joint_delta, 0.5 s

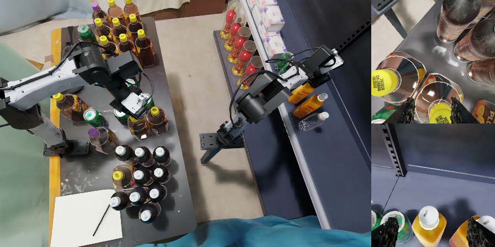R joints -56 90 64 -6 14 8, 225 -774 209, 25 -83 -50, -96 -29 1, 62. L joints -69 103 109 -83 28 60, 59 -7 244, -36 -34 -87, -73 68 4, 34. Camera -206 -141 896, 32 -5 -95, -6 -100 4

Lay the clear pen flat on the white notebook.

R500500500500500500501 L744439345520474514501
